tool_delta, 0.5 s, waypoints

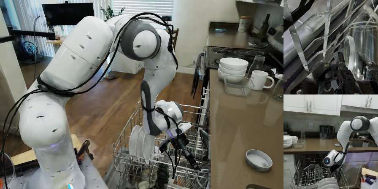R 258 683 554, 51 64 -57, 14 60 79, 28. Camera 493, 1 48 88, 100 -1 0

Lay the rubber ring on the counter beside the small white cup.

R497509522499499502501
